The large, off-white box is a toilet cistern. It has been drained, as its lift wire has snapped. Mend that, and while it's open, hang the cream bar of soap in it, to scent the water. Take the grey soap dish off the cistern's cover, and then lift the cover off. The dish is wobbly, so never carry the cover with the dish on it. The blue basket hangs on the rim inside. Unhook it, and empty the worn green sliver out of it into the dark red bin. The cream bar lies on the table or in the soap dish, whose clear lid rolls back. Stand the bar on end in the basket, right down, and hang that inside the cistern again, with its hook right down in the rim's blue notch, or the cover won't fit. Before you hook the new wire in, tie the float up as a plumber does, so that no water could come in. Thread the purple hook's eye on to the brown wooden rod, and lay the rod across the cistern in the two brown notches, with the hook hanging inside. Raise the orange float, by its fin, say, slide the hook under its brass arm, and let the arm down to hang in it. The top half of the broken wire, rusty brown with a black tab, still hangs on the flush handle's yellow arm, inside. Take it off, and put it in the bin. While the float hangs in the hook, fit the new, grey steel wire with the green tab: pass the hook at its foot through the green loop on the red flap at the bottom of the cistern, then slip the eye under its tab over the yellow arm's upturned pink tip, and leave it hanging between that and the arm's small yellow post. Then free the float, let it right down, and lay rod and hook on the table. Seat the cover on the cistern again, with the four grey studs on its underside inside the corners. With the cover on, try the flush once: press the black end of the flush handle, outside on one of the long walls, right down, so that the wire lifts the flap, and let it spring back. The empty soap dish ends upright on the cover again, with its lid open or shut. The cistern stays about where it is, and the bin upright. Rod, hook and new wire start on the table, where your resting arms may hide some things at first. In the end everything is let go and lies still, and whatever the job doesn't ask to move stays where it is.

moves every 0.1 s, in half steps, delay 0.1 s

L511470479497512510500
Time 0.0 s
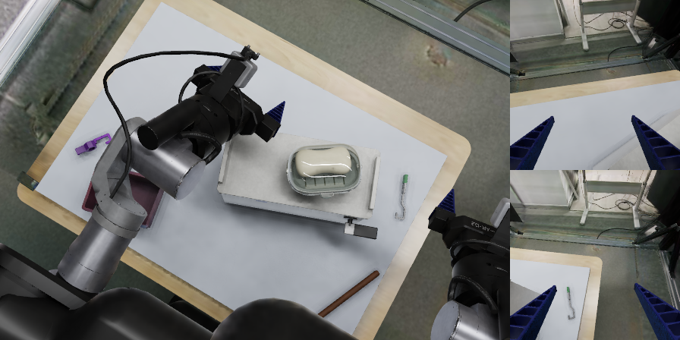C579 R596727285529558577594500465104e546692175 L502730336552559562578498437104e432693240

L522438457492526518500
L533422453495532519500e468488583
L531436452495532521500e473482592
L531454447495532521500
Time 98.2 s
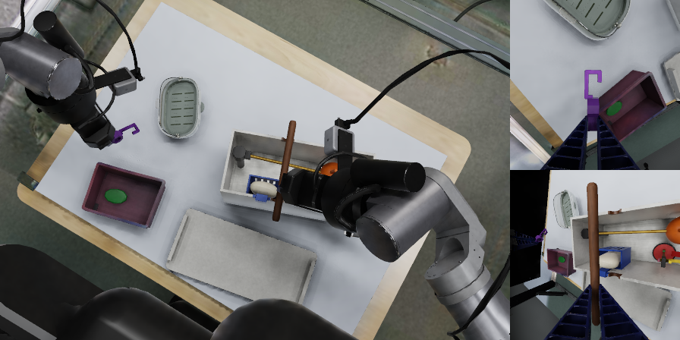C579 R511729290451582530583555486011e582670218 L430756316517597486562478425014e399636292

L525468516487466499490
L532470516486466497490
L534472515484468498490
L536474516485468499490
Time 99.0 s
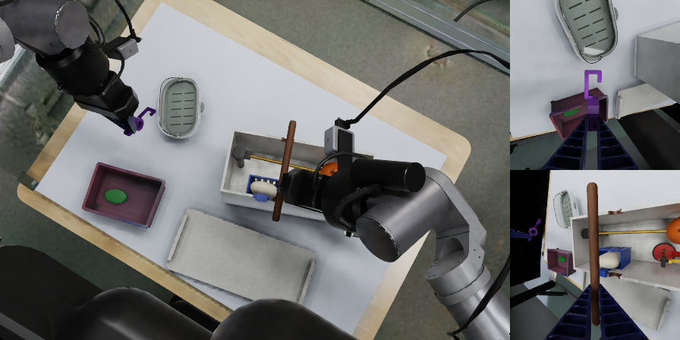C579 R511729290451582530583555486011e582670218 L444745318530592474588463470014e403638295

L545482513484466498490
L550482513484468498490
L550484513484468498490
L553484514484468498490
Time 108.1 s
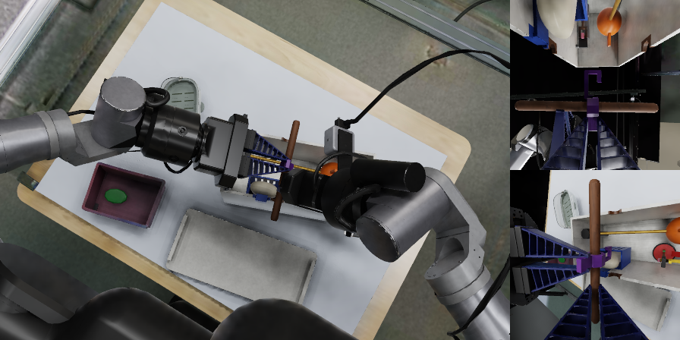C579 R512730290451582530583555486011e581671218 L514725297593534484517501599014e404665281

R497550514 L497552525
R499552513 L496554523
R498542505 L498544516
R499530498 L497534510
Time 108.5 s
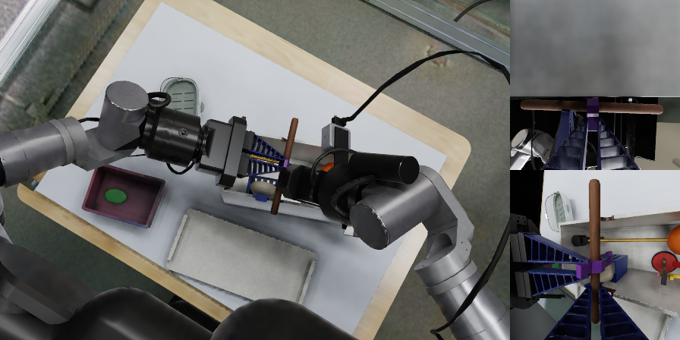C579 R512739294451582530583555486011e578673219 L514735301593534484516501599014e409671279

R499526496 L497528508
R497526497 L497528508
R499526496 L496530506e519520488
R499526496 L498530505e519520488
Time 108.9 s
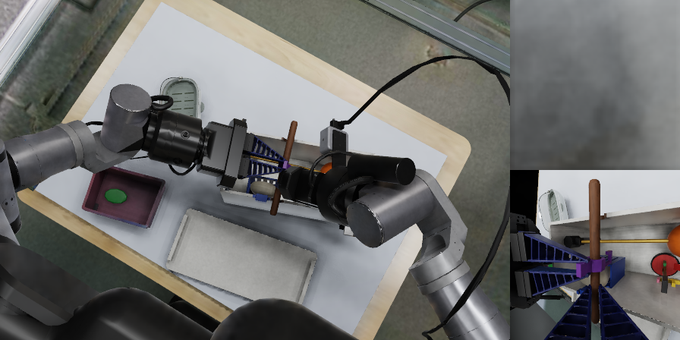C579 R512744293451582530583555486011e576674219 L514739301593534484517501599014e413674278

R497516497498498501514 L497518508
R497506497498498501513 L496510506
R497504497498500501510 L496510506
L496510506
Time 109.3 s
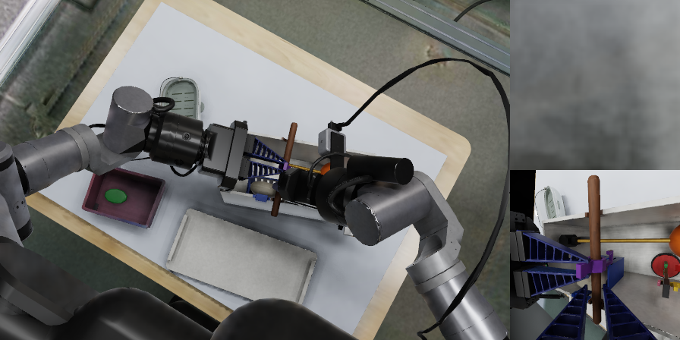C579 R511746293451582530583555486023e575675219 L515741301593534484517501599014e415676277

L496510506
L496510506
L496510506
R518478491498504501500 L496510506
R537454484496508501500 L496510506
R542450486496508501500 L496510506
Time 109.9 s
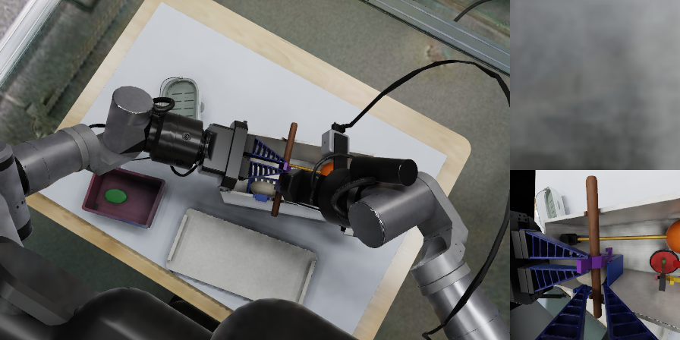C579 R513743292451582529582555484023e577674218 L515741301593534484517501599014e415676277

R534468493491518504500 L496510506
R536482499487528505500e508504482 L496510506
R537492503485532506500e502508482 L496510506
R534498506485534506500 L496510506
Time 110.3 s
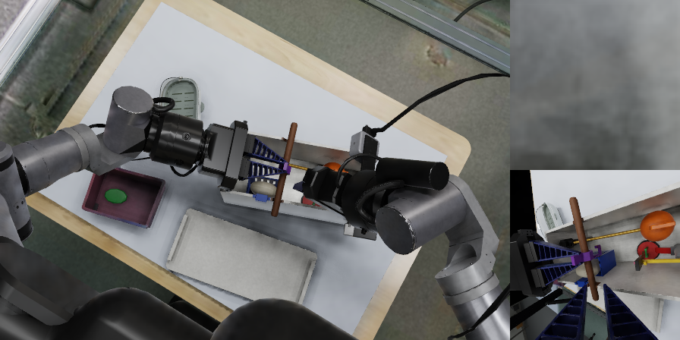C579 R522737291453583531574556463023e581673214 L515741301593534484517501599014e415676277

R533500507485532506500 L496510506
R534502506483532506500 L496510506
R536502505483532506500 L496510506
R536502505483532506500 L496510506
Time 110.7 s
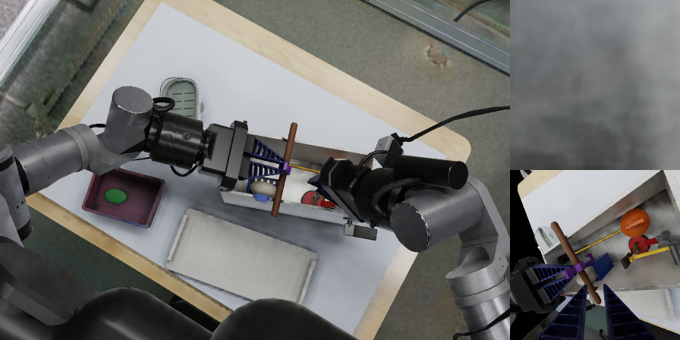C579 R528736293456584532560554441023e582673212 L515741301593534484517501599014e415676277

R534500506483534506500 L496510506
R534500506485534506500 L496510506
R534502506485532506500 L496510506
R536502504483532506500 L496510506
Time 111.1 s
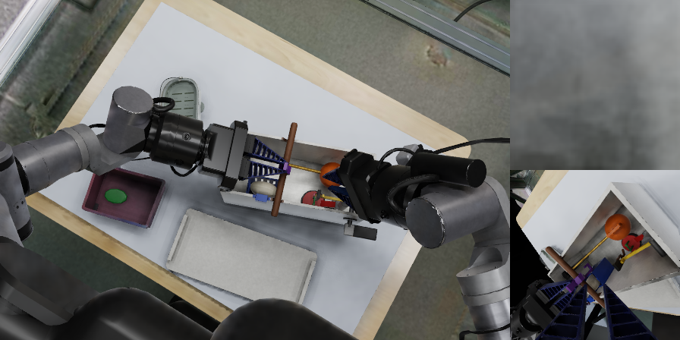C579 R533736294459585533542549424023e582673212 L515741301593534484517501599014e415676277

R534502506483532506500 L496510506
R534500506483532506500 L496510506
R533500507485534506500 L496510506
R531500508485532506500e494506500 L496510506
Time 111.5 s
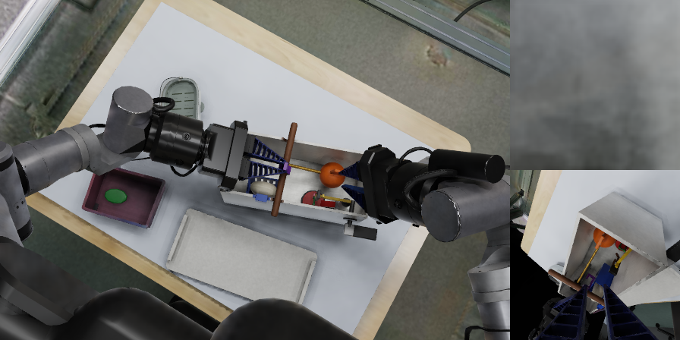C579 R540736296463587531519540411023e582673212 L515741301593534484517501599014e415676277

R529506504483532506500 L496510506
R526510505483532506500 L496510506
R518508502491518504500 L496510506
R507510502496510501500 L496510506
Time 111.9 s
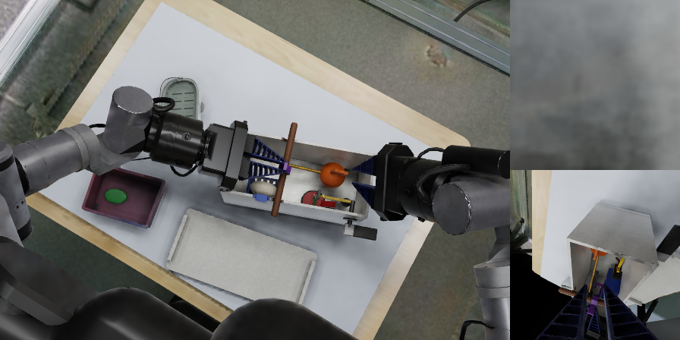C579 R545738297465589529497530405023e581674212 L515741301593534484517501599014e415676277

R504514500494510502500 L496510506
R502518499494510502500 L496510506
R504516499496510501500 L496510506
R502514499496510501500 L496510506
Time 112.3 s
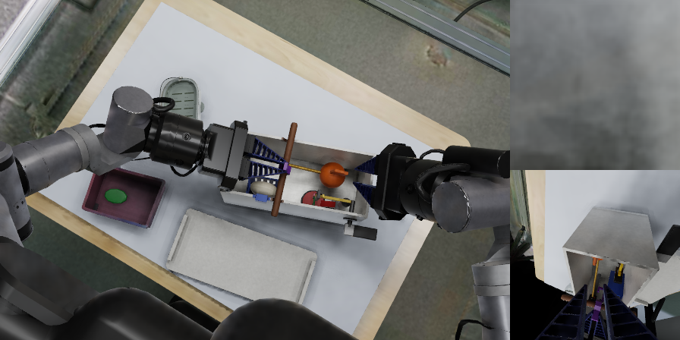C579 R546740297466589529490527404023e580674213 L515741301593534484517501599014e415676277

R504514499494510502500 L496510506
R502512499496508501500 L496510506
R504506499 L496510506
R502502499 L496510506
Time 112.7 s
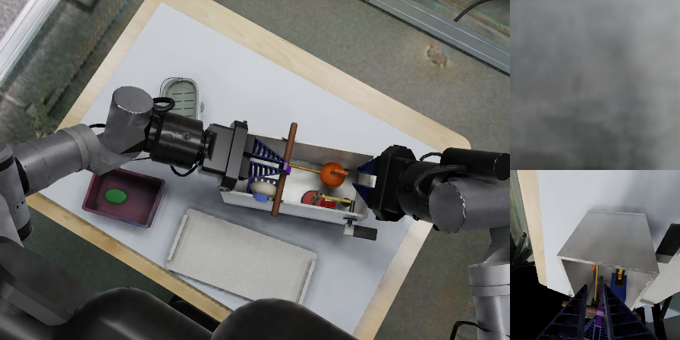C579 R546742297467590529484525404023e579675212 L515741301593534484517501599014e415676277

L496510506
L496510506
L496510506
L496510506
L496510506
L496510506
L496510506
L496510506
L496510506
L496510506
L496510506
R490526508 L494510507
R484546515 L492510507
R483544511 L492510507
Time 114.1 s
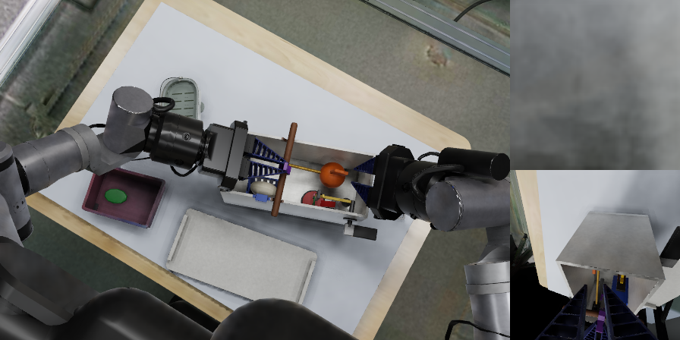C579 R544747299467590529484525405023e577676214 L515741301593534484517501599013e415676277

R489534511 L490510508
R489530511 L490510508
R488526509 L490508508
R492520507 L496504506
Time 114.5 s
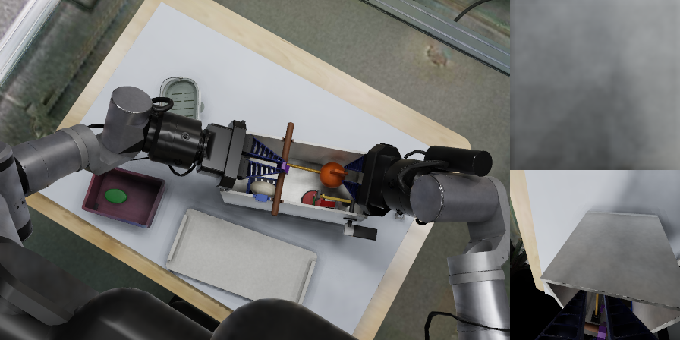C579 R543753301467590529483525405023e574677216 L514741301593534484516501599013e415676277

R495514504 L496504506
R495510504 L496504506
R495510504 L495504504
R493512505 L497504503
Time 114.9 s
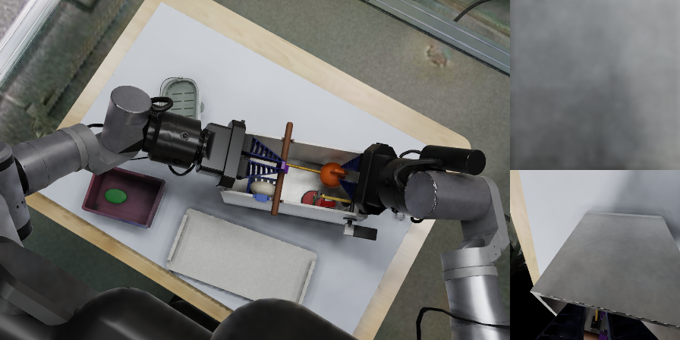C579 R542756301467590529483524404023e572677218 L514741301593534484516501599013e414676277

R493512505 L498502505
R493512505 L496504506
R497508503 L495502504
R498502501500498500493 L497502503
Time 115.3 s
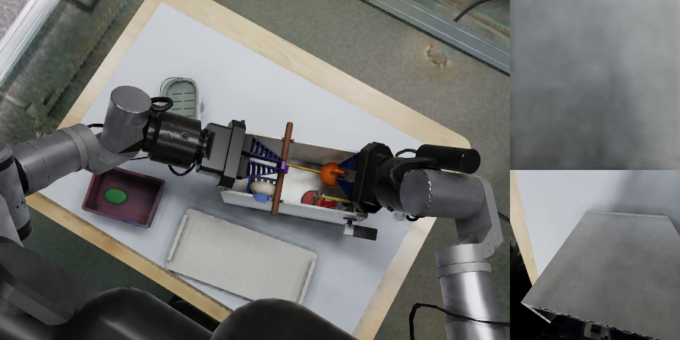C579 R541758302467590529483524404023e570677219 L514741301593534484516501599013e414676277

R498500501500498500493 L498504505
R496500500500500500488 L498504505
R496500500500500500489 L496504506
R497500499500500500492e506494504 L495502504
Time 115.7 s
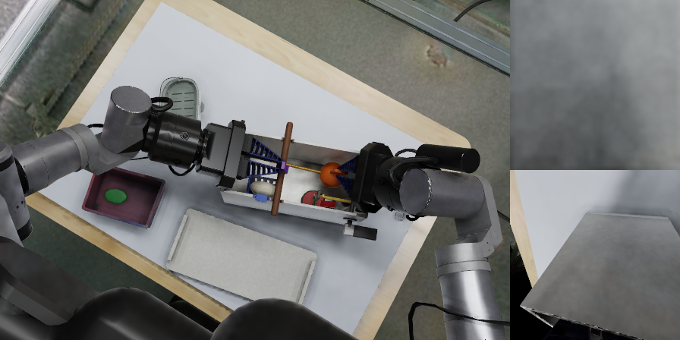C579 R541758302467590529484525404011e570677220 L514742301593534484516501599013e414676277

R497500499498500501493e508494503 L497504503
R497500499500498500495 L498504505
R497500499500498500495 L498504505
L496504506
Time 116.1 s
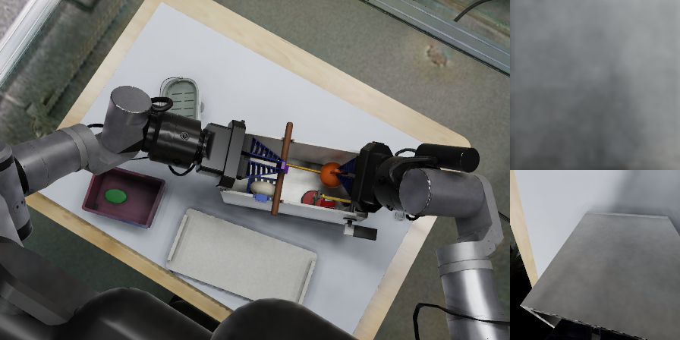C579 R541758302467590528484524404010e571676220 L514741301593534484516501599013e414676277

L496502506
L498502505
L498502505
L497502503
L497502503
L497504503
L497504503
L497502503
L497502503
L497504503
L497504503
L498502505
R497478499499502492490 L498502505
R496456500498504484490 L497502503
R493444503497504482490 L497502503
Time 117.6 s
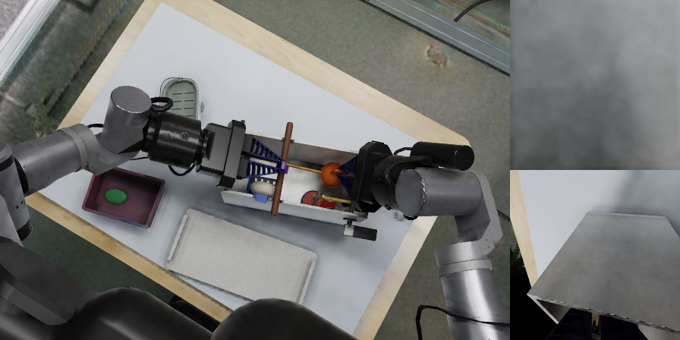C579 R541756302472592528483524404010e572676220 L514741301593534484516501599013e414676277

R490442506497504482490 L498502505
R486442508500502483490 L497502503
R484442508500502483491 L497502503
R488464507501502491491 L497502503
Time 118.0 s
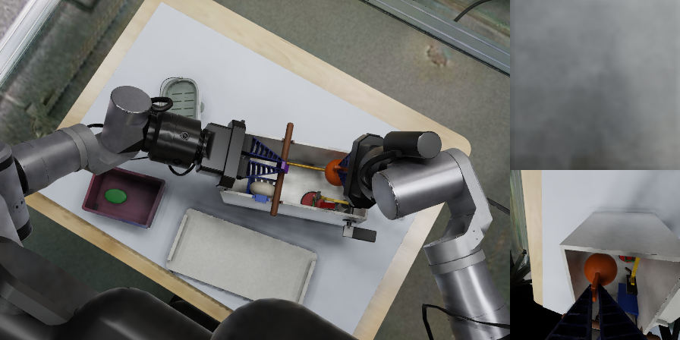C579 R540745302486596525484523404010e573674222 L514741301593534484516501599013e414676277

R486468508501502491491 L498502505
R484464508500504489491 L498502505
R482464509500502489491 L497502503
R488478509 L497502503
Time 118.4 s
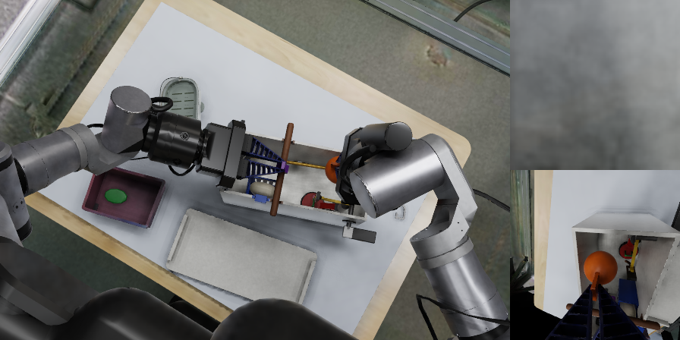C579 R538739302495597524484523404010e572672225 L514741301593534484516501599013e414676277

R492488507 L498502511
R494492507 L498502518
R494494507 L500502522
R494494507 L500502522
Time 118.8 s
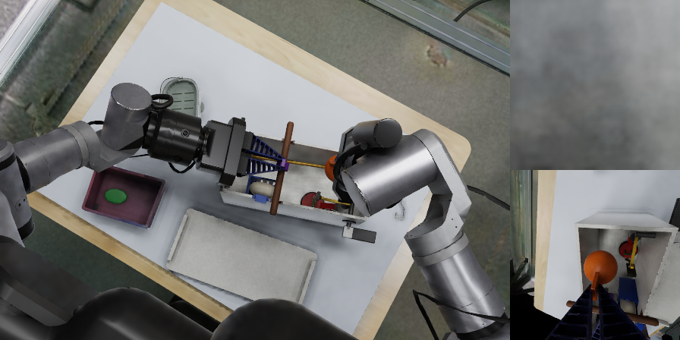C579 R537738302496597524485523404010e572671227 L514741303593534484517501599013e415676278

R494494507e510490505 L500502517
R494494507e510488505 L500504517
R497494508 L500502517
R497494508 L500502517
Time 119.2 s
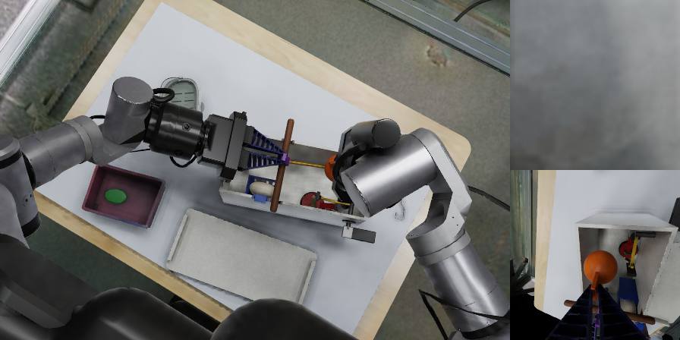C579 R537738302496597524485523404010e573670227 L514741305592535484516501599013e417676279

R497496508 L498502511
R497496508 L498502507
R497496508 L498502505
R497494508 L498502505
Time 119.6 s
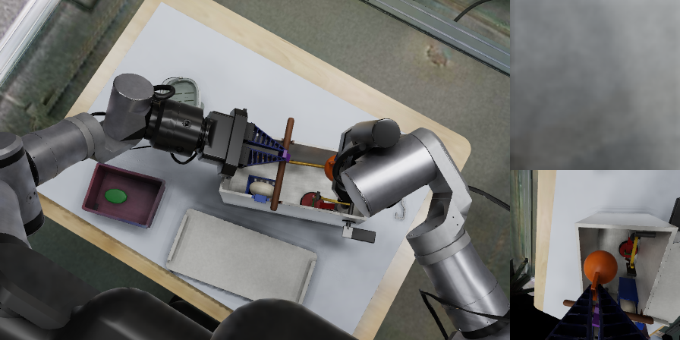C579 R537738302496597524485523404010e573670227 L514741307593535484516501599013e418676280

R496494506 L498502505
R496496506 L498502505
R497496508 L498502505
R497496508 L499502503
R497496508
R497496508
R497496508
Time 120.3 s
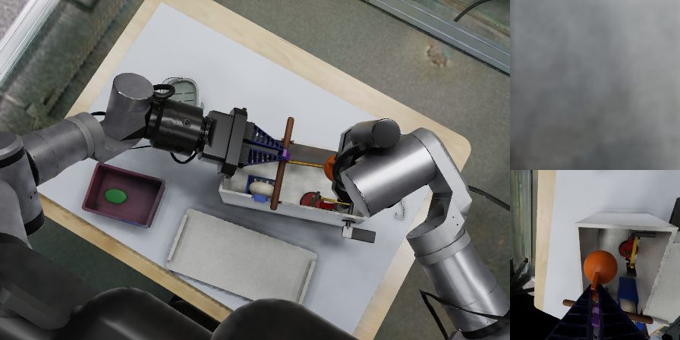C579 R537738302496597524485523404010e573670227 L514741307593535485516501599013e418676280

R498494505
R498496505
R498496505
R500496504
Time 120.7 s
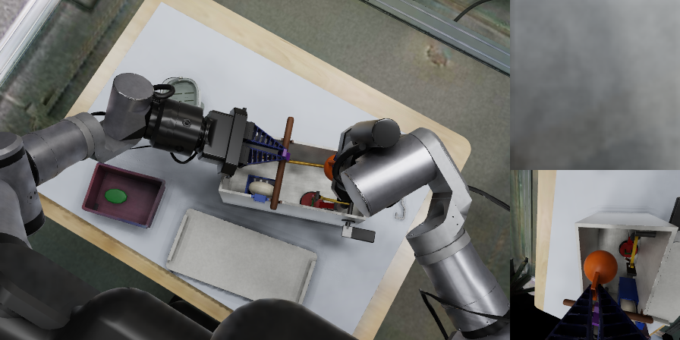C579 R537738302496597524485523404010e573670227 L514741307593535485516501599013e418676280

R500496504
R498496505
R498496505
R500496504
R500496504
R498496505
R503510503503500507491
R509522501504498511491
R514526497502500512491
R509516496
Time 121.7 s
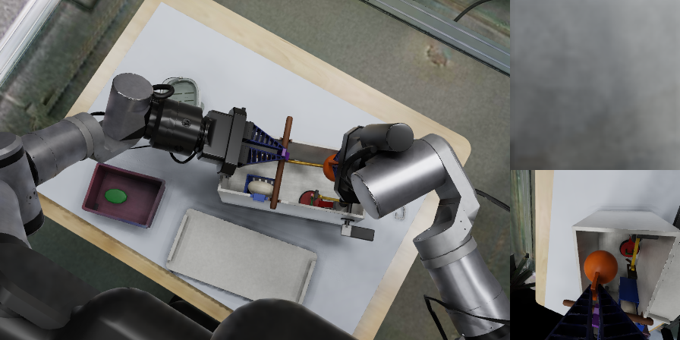C579 R537740303490596526484524404010e574671225 L514742307592535485516501599013e418676280

R509514496501500504491
R509516496501498504491
R509518496500500504490 L501498497
R507514497
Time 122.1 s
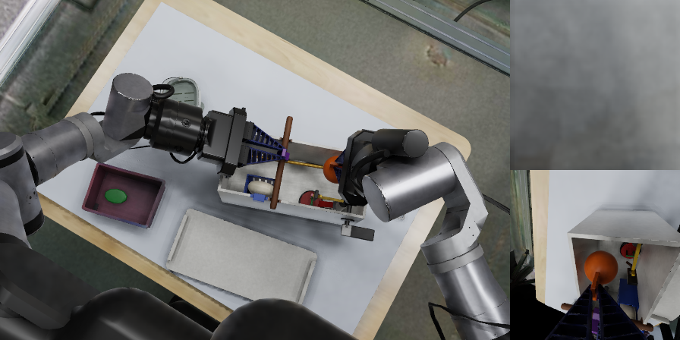C579 R538743303486595527484525404010e575672223 L514742307592535485516501599013e418676280

R507512497499500503490
R507514497500498504491
R509514496
R507510497501500502491
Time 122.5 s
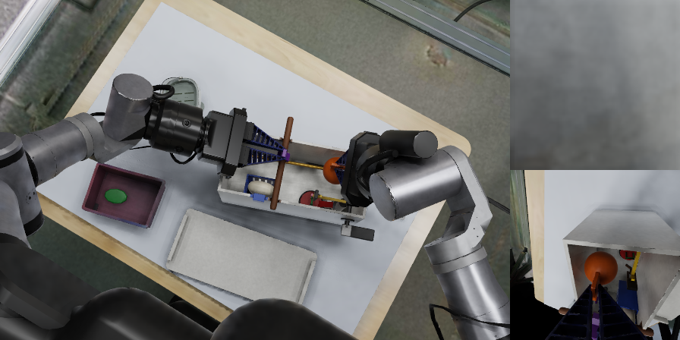C579 R538745303483595527484524404010e575672222 L514741307593535485516501599013e418676280

R506506498501500502517 L500500500499500498520
R506504498500500500517 L500500500499500498520
R507502497499502498512 L500502500500498500514
R509504495
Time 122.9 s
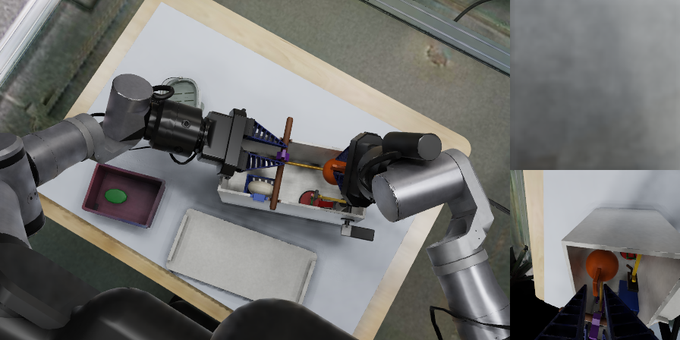C579 R538746303482594528484525405025e575673221 L514742307593535485516501599032e418676280

R507504495
R509504495
R509504495
R509504495
R509504495
R509504495
R507502495
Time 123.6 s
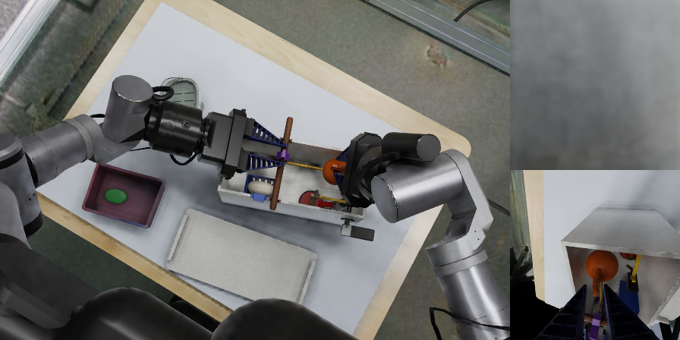C579 R538746303482594528484525405025e575673221 L514742307593534485515501599032e418676279

R504502499
hold
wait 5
R509464490 L474466504503504503493
R516430479501502502500 L449432507506508504493
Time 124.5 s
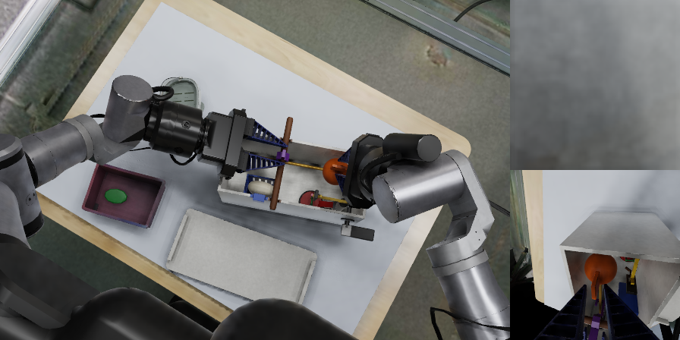C579 R539745302483595527484524404025e576673221 L513740307593535485516501599030e417675280

R523436487501514504500 L471446498514516510500
R522462490500520506500 L507474485520522514500
R526484490500524506500 L521484481524526517500
R527492492500528506500 L518488485525526516500
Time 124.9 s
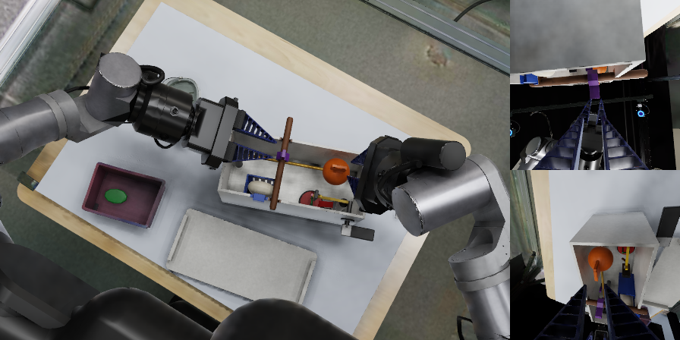C579 R544735299483594529473524407025e581671216 L509732307587545479527491596026e409665285

R525500493500530506500 L520490484525526516500
R528502494500530506500 L518494485524526517500
R528506494500530506500 L518496485523526515500
R526506496500528506500e492520473 L516498485524526517500
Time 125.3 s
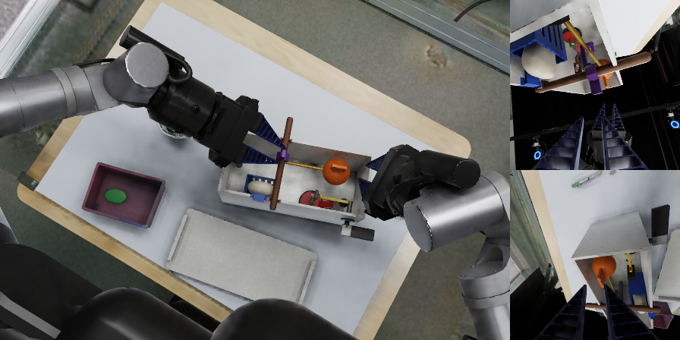C579 R550735298486594533450522416025e582674210 L512731304575561473548478585026e412656293

R526510494501528508500e488522475 L516500485524526517500
R522512496501530508500 L518500487525526516500
R524514495500530506500 L517504487524526517500
R520514497501528508500 L518502487524526517500e536482522
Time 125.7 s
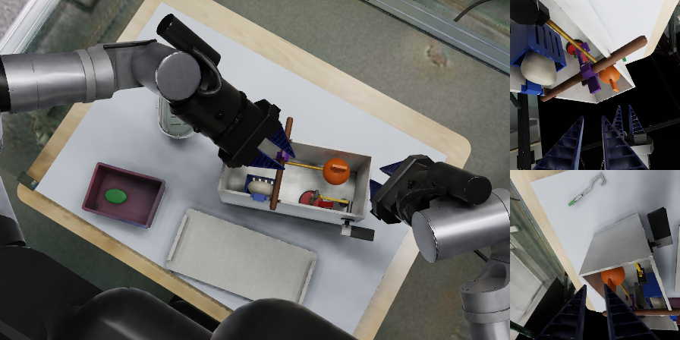C579 R555738297489593535432519429025e580678205 L515732301561575473566472570026e418650300

R522518496501528508500 L518504487524526517500e539486519
R524520495500530506500 L520504484523526515500
R523524493500530506500 L517508487525524516500
R523526493501530508500 L516508485524526517500
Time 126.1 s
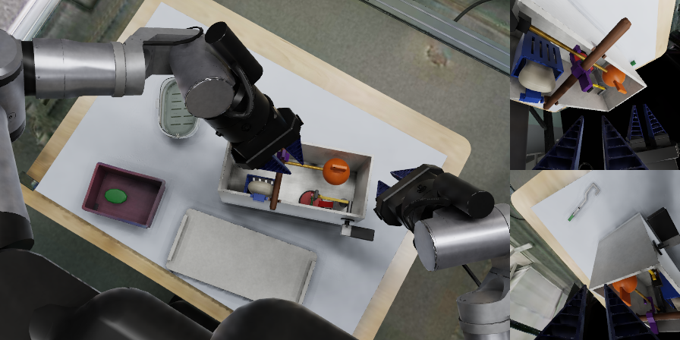C579 R560741296492592538419516443025e578680202 L518733299548585477579470554026e426647304

R523528493499530509500 L518508485524526517500
R523530493498530507500 L517508489525526516500
R524532495500530506500 L517508487524526517500
R523536493501530508500 L517508489524524517500
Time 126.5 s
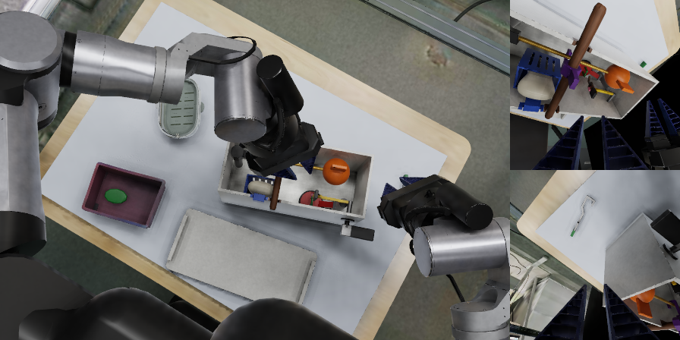C579 R565748295497592540407512465025e574683198 L522735296531594486592474530026e439644307

R523538493499530509500e468520489 L515508490524526517500
R523540493498530507500e467518493 L515508488524526517500
R521540494500530506500 L516508492525524516500
R523542493500530506500 L517508494525524516500
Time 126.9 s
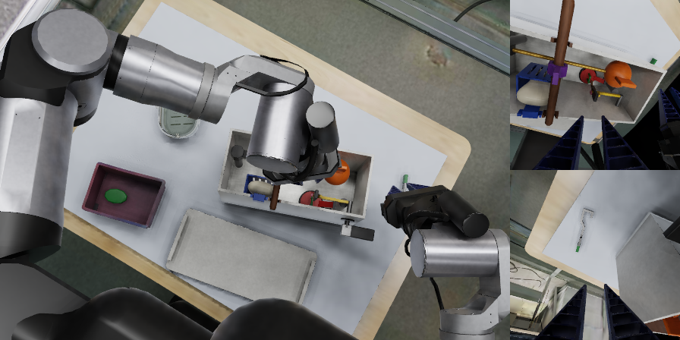C579 R569755295500592540402508483025e569686197 L524737294520598497597481511026e450643307

R521542492498528507500 L515506494524522517500
R519538493500522506500 L513504495520518514500e553508486
R515530494500518506500 L510504498517514511500e538510488
R512524493500516504500 L508504499512512508500
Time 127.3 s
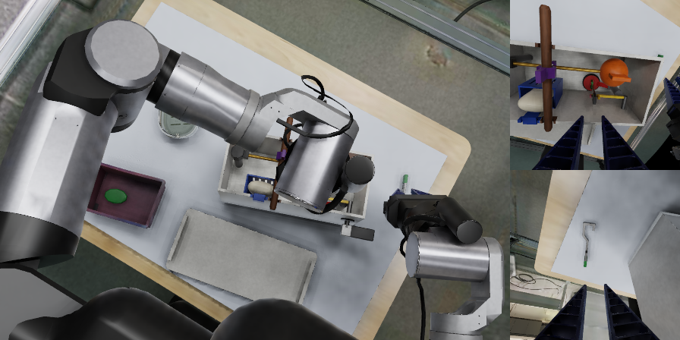C579 R573762294503592540400503501025e565688196 L527738292509599510599491494026e462644305

R510518498499512503500 L507502502511510506500
R506518498499510503500e510496503 L505500502508506505500
R506512500501510502500e513494501 L504500500506506504500
R507512497500506500500 L505500502508506503500
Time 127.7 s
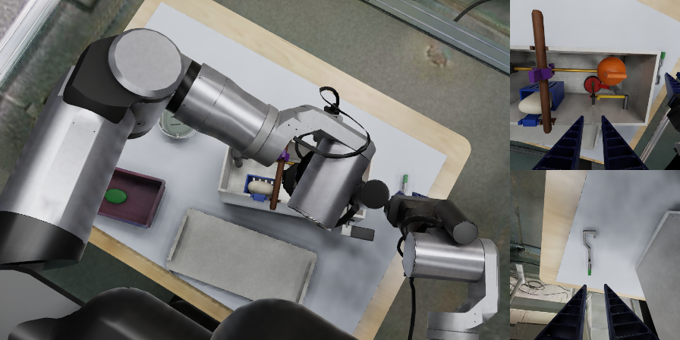C579 R575766293505592539400501510025e564688197 L528738291506599515599496487026e467644303

R507512497501506502500 L505500502508506503500
R508512499501508502500 L505500502508506503500
R504508499501506502500 L504500505505504502500
R501504497
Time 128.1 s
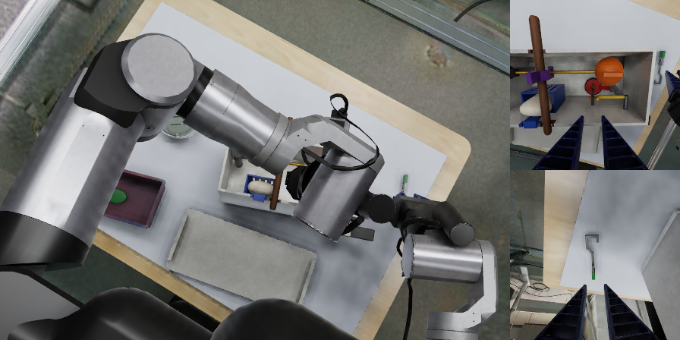C579 R576768293506592539401500514025e565688197 L529739291504598519598499482026e470644302

Re511496500 L500500504
Re511496500
hold
hold
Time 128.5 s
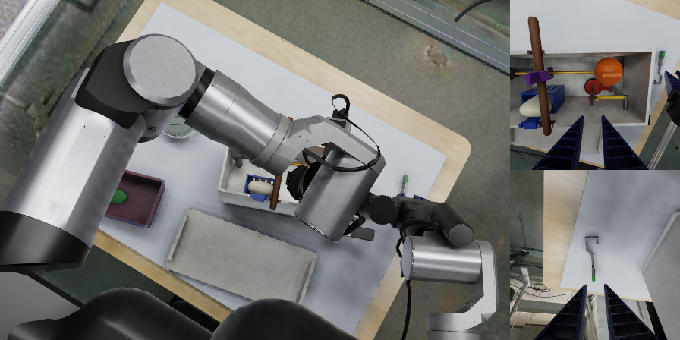C579 R576769293506592539401500514025e565688197 L529739291504598519598499482026e471644302

hold
R504522511 L499524503
R507538519 L500542504
R502540516 L496546501
R502530512 L499530503
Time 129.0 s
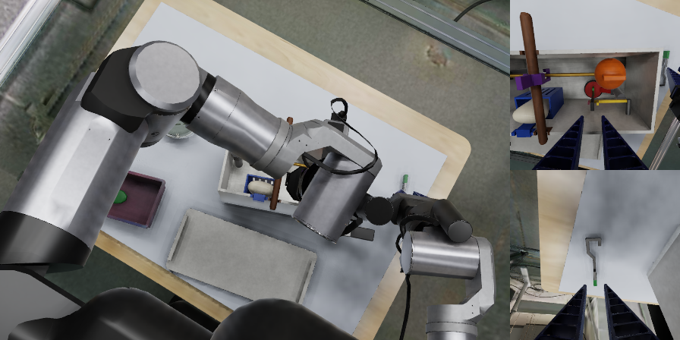C579 R578774296506592540401500515025e565687201 L529745292504598520598499482026e471647301

R502522510 L498526501
R501518508 L498524501
R498516507 L498522501
R498514505e511490517 L500516500
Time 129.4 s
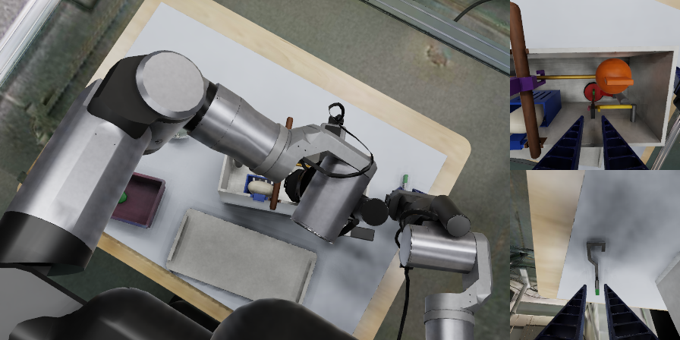C579 R578778298506592540401500515025e565686206 L529749292504598520598499482026e471650299

R497510503e514490514 L500512500
R503510501 L500512500
R500512504 L500514500
R498512505 L500514500
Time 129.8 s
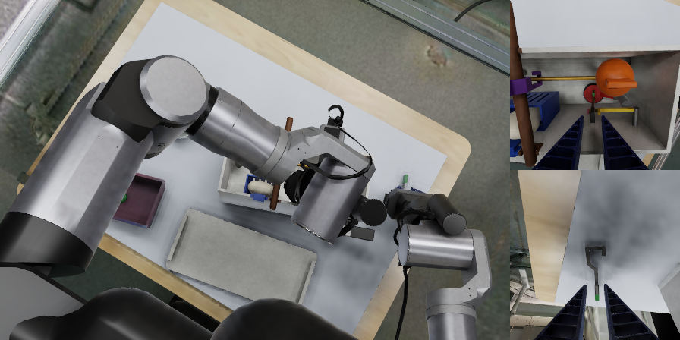C579 R578780298506592540401500515025e566685208 L529751292504598520598499482026e472651299

R497508503 L500512500
R498504501498500501492 L501508502503500501492
R496502501498500501492 L500504500503500501492
R496500501500500500486 L500500500500500500486
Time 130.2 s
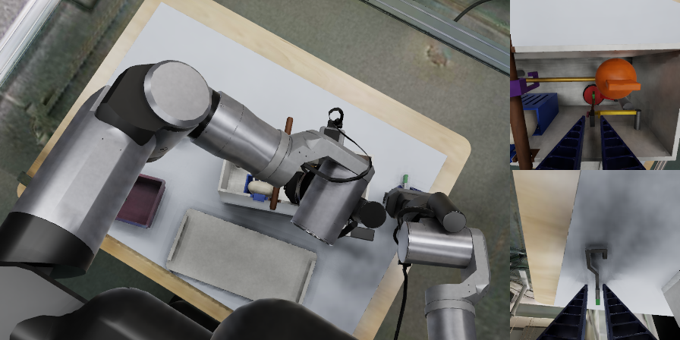C579 R579782299506592539401500515020e565684210 L529753292504598520598500482020e472652298

R496502500500500500488 L499500503500500500488
R496502500500500500491 L500500500500500500492
R496500501500500500494 L500500500500500500495
R497500499
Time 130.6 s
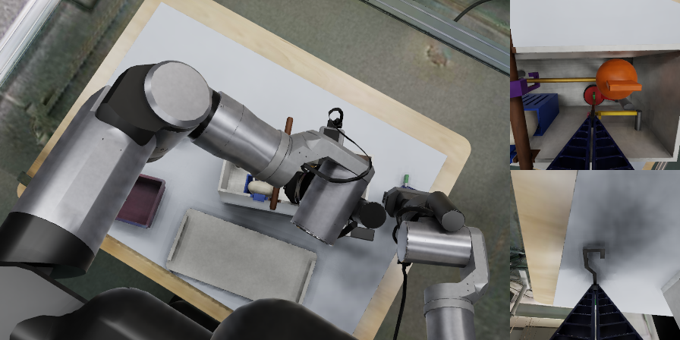C579 R578782299506592539401500515004e565684210 L529753292504598521598500482005e472652298

hold
hold
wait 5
R498470501 L499492498
R498440501501498502497 L499484498
